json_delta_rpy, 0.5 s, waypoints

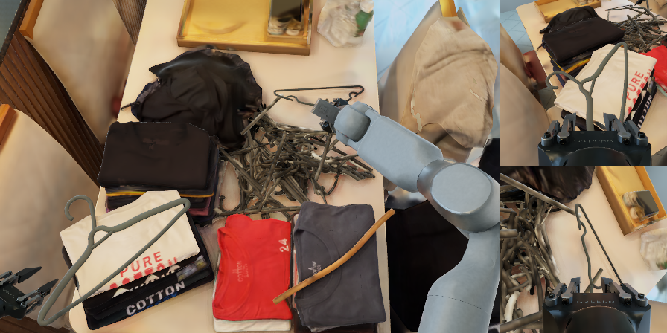R 764 -404 110, 65 -10 -76, 54 -64 55, 33. L 449 338 246, 51 -48 -71, -73 -68 -6, 45. Camera 98 -4 1227, 44 -12 -89, -26 -97 0

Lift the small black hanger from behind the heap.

{"right": {"position": {"x": 44.4, "y": -7.6, "z": -53.3}, "rotation": {"roll": 0.3, "pitch": -0.5, "yaw": 0.1}, "grip": 0.32}, "left": {"rotation": {"roll": 0.1, "pitch": 0.0, "yaw": 0.0}, "grip": 0.45}}
